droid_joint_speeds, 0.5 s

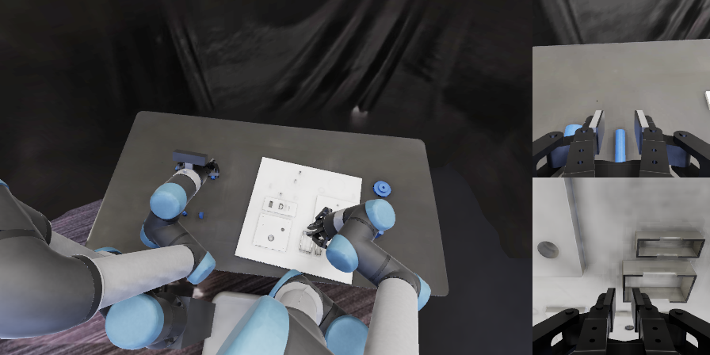R joints -215 -106 151 -122 -67 60, 303 -183 53, 6 43 -90, -99 13 -1, 15. L joints -218 -87 152 -200 -65 -23, 472 183 141, 76 -7 -65, -9 -100 0, 28. Camera 40 -42 951, 44 3 -90, 10 -100 2

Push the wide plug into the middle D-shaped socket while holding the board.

[0.00, 0.05, 0.02, -0.07, 0.00, 0.00, 0.82, 0.00, 0.00, 0.00, 0.00, 0.00, 0.00, 0.67]
